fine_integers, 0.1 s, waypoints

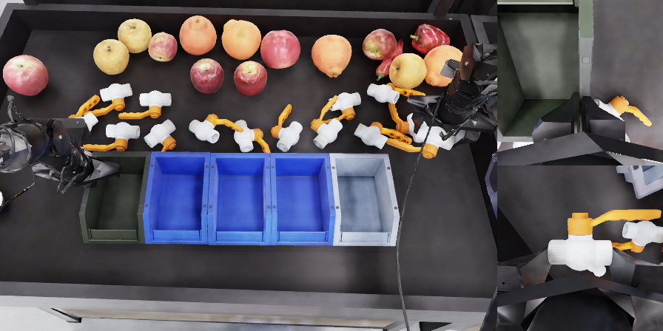R 464 -379 124, 5 -7 -100, 45 89 -4, 70. L 377 310 77, 15 -1 -99, 0 100 -1, 2. Camera -3 1 845, 48 0 -88, 0 -100 1
46366,-37938,12426,7022,29953,-893,7025,37663,30998,7725,41,29889,-182,241

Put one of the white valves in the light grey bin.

46227,-36957,12781,6165,29977,-939,5382,37465,31153,7289,21,29907,-189,0
